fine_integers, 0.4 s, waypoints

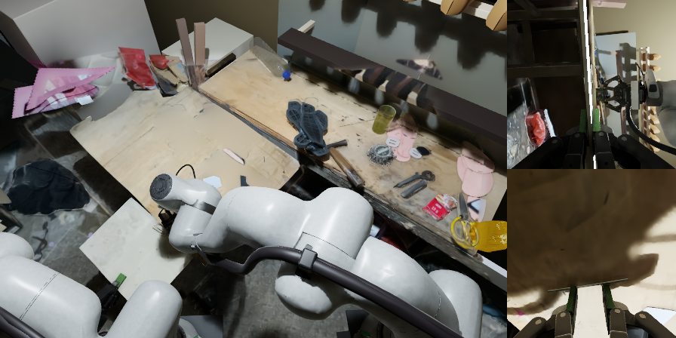R 403 223 14, 16 -19 -97, 81 58 2, 28. L 195 501 -22, 85 -52 4, -3 3 100, 4. Camera -1 52 1046, 48 1 -88, -3 -100 -2
40250,22275,1427,13346,25776,-1442,2762,19534,50094,-2174,13760,7779,7969,387

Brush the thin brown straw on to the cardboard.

37369,26230,-621,13514,25925,-1578,2812,20338,48767,-1772,13838,7600,7836,0
